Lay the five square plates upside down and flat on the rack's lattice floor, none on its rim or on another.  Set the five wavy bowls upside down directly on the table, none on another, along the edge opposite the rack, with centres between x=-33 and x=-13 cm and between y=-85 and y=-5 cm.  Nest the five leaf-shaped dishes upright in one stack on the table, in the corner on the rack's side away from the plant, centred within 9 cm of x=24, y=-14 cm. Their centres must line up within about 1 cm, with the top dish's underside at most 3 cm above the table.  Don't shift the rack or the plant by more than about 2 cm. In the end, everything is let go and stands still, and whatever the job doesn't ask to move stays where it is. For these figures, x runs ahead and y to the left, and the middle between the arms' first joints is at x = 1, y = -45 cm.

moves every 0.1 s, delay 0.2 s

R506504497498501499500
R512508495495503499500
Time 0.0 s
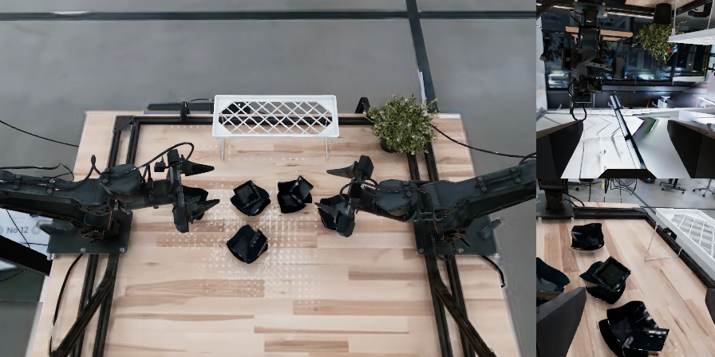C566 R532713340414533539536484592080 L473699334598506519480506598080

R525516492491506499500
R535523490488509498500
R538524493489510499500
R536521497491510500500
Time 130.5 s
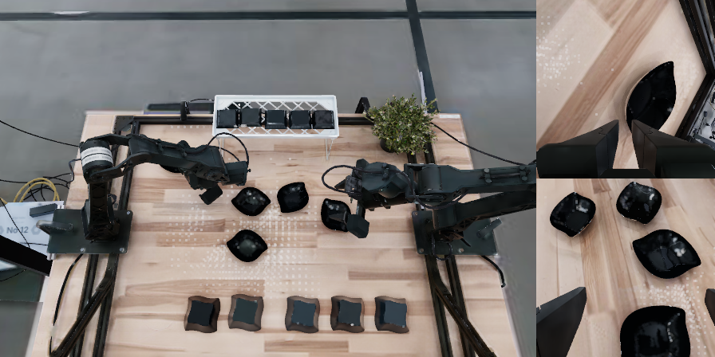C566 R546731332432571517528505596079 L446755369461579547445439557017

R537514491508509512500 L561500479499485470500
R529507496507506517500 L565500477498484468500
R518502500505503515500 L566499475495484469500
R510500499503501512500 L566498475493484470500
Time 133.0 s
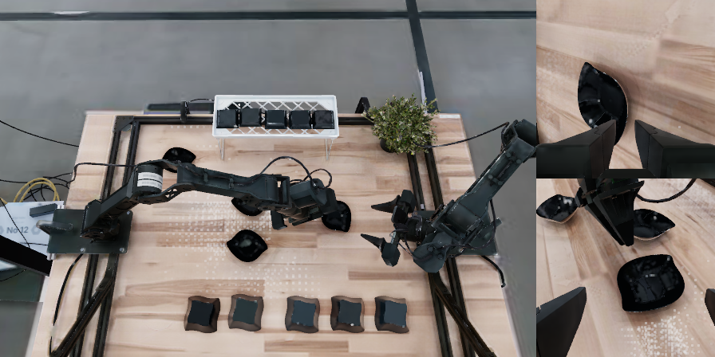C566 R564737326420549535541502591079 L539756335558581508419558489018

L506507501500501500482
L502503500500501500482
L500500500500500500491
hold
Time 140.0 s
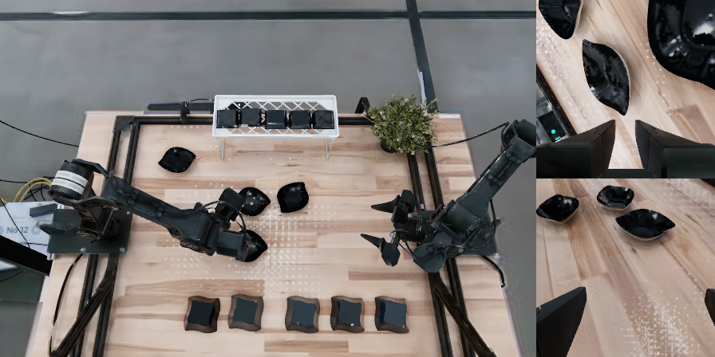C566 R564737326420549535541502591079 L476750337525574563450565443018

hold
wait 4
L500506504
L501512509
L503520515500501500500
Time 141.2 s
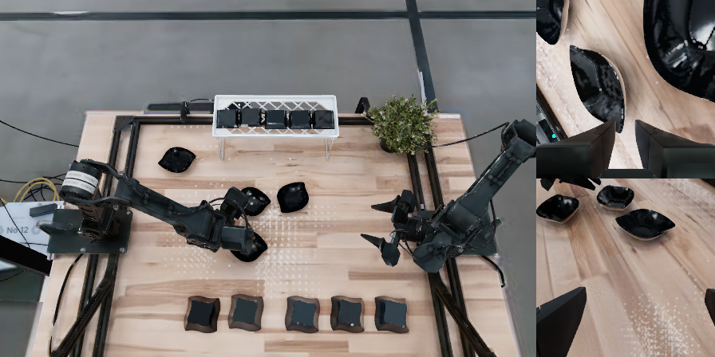C566 R564737326420549535541502591079 L478758343526574562449565444018

L500503501501501500481
L500501500500501501491
L500500500
hold
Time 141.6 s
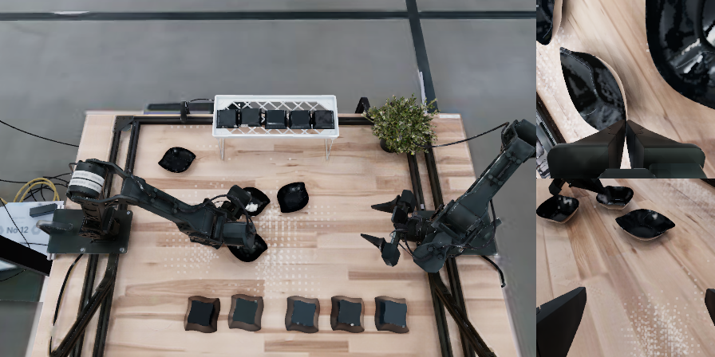C566 R564737326420549535541502591079 L479760344526573563449566444001

hold
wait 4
L500493500
L500485500
L495476505500499499500
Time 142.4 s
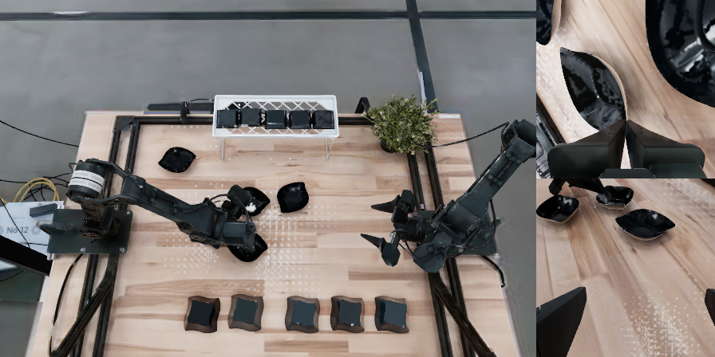C566 R564737326420549535541502591079 L479759344526574562449565444001

L488472509500498500500
L475479518500496499500
L464488526500495500500
L452496533499494500500
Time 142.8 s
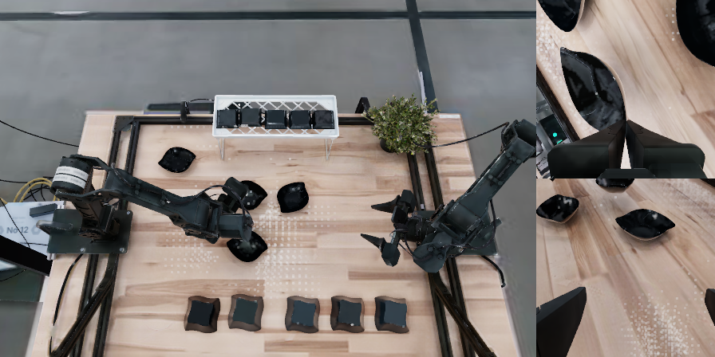C566 R564737326420549535541502591079 L474750348525574562450565443001

L446497535499493499500
L441500536500493499500
L442499536500493499500
L445499533501493499500
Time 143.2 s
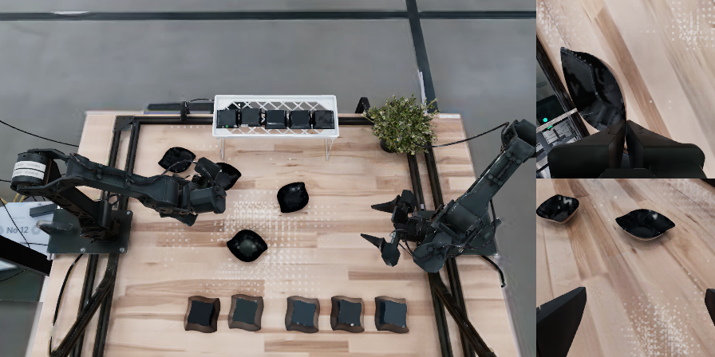C566 R564737326420549535541502591079 L453748361519575564457565437001

L447499530502493500500
L455501523503495500500
L462502517503496500500
L477510510503498500500
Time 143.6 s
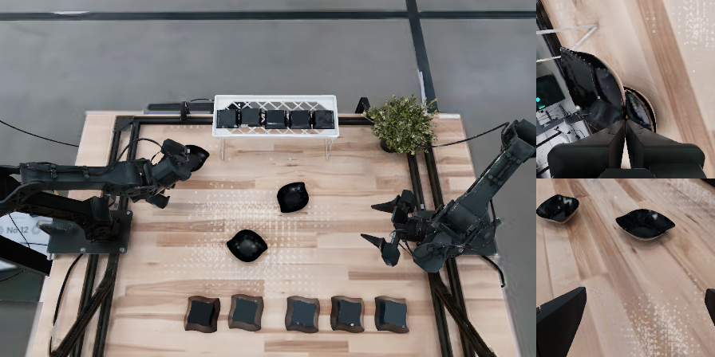C566 R564737326420549535541502591079 L432748373514574566462566435001

L487518506
L496519502
L498516501
L499509500
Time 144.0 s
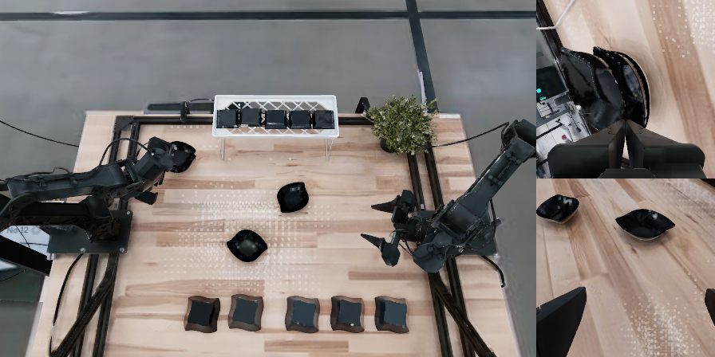C566 R564737326420549535541502591079 L425753376513572568464567436001

L499503500
hold
hold
hold
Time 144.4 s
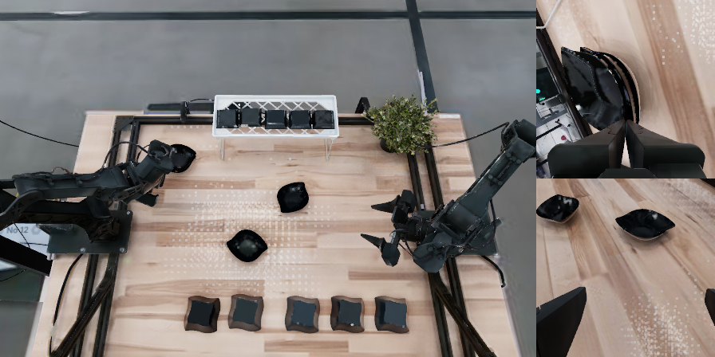C566 R564737326420549535541502591079 L425755376513572568464567436001

hold
L500500500500499499514
L500500500500499500509
L500500500500500500506
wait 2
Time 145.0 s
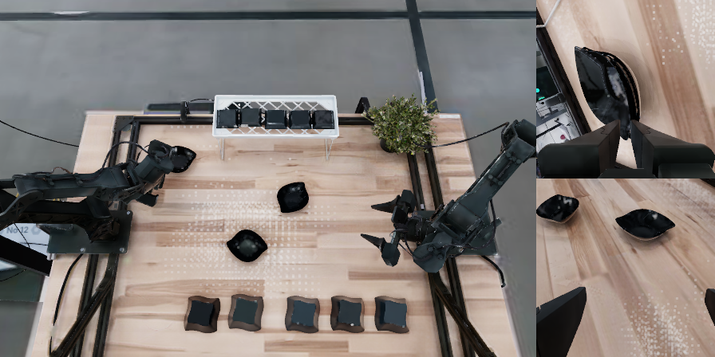C566 R564737326420549535541502591079 L425755376513572568464568435009

hold
hold
hold
L501495495
L500491490
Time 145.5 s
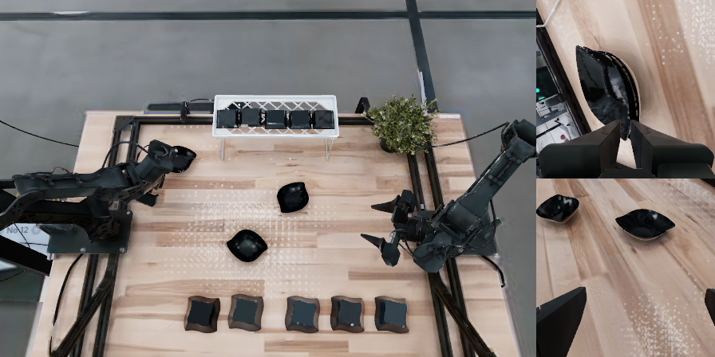C566 R564737326420549535541502591079 L425755376513572568464567435009

L504482483497501500510
L506477477494502500510
L521478476487505502506
L533483479480507503500
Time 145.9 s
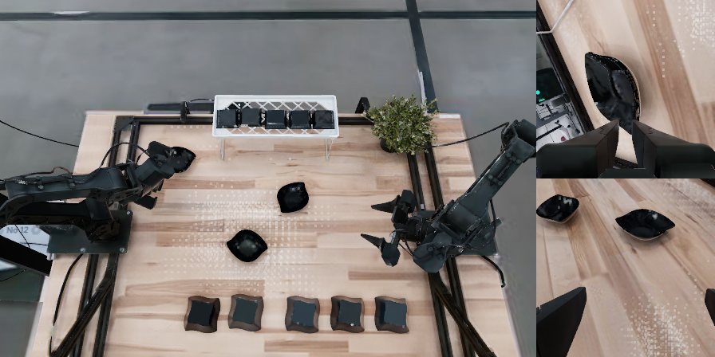C566 R564737326420549535541502591079 L427749369514575565462565434017

L549487477473508504500
L557490474469508505500
L561494470467506506500
L560497469466505507500
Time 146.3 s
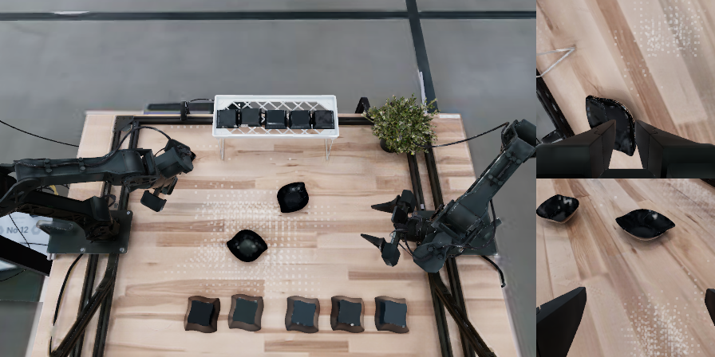C566 R564737326420549535541502591079 L445744360514593535453537420018

L559500467465503507500
L559502466464501507500
L556507465465498508500
L552508466466497509500
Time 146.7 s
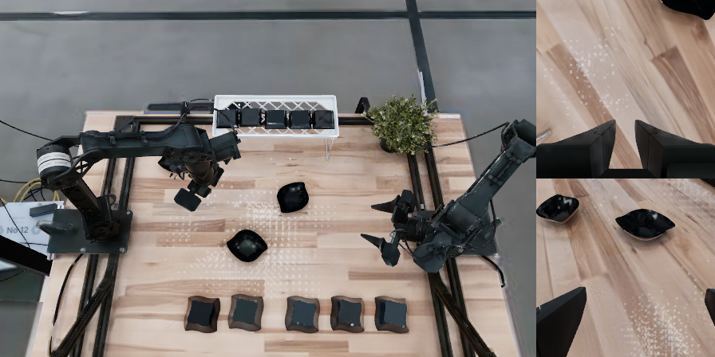C566 R564737326420549535541502591079 L469745347505599487448492415018

L542509472471496509500
L535509476475496507500
L524507483483496505500
L515505489489497504500
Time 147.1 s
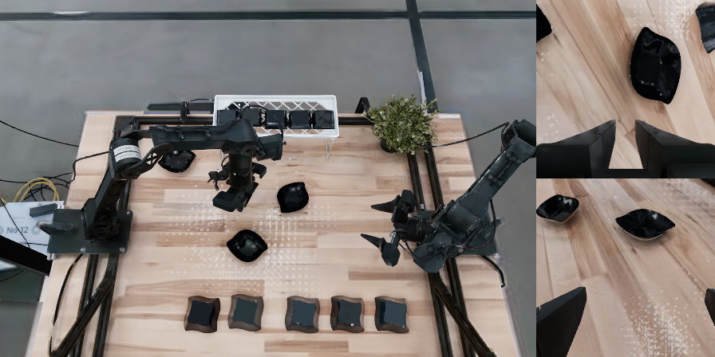C566 R564737326420549535541502591079 L486749336496586449456452424018

L507502495495499502500
L502502498
hold
hold
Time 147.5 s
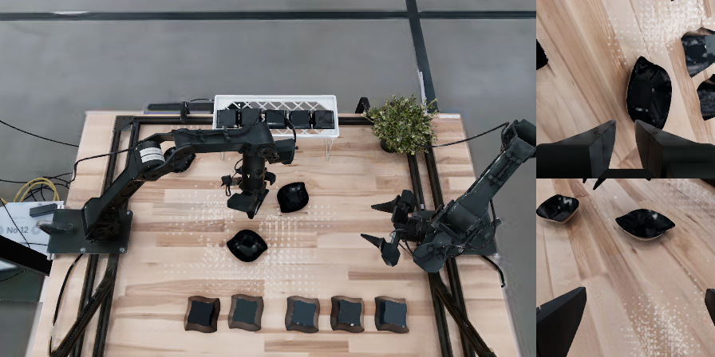C566 R564737326420549535541502591079 L491751333496580440460444428018

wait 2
L500506495500499500500
L500511490499498500500
L500518484
L499523481
L499520484
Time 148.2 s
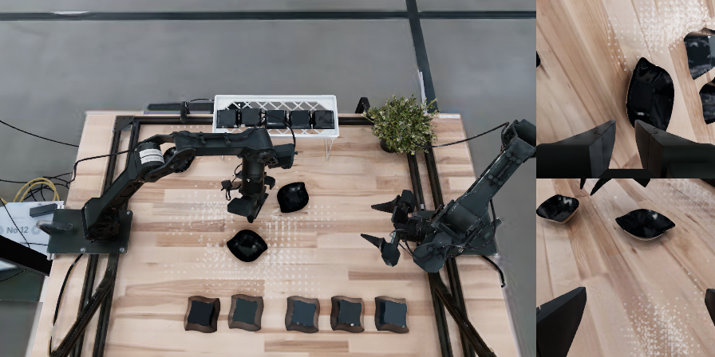C566 R564737326420549535541502591079 L490755329496580440461443427018

L500514488
L500506494499499500482
L500502498499499500482
L500500500500499500491
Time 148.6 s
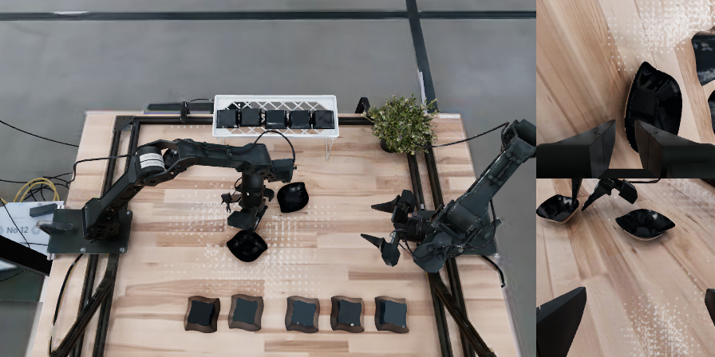C566 R564737326420549535541502591079 L490761324497580439461443427009

hold
hold
hold
hold
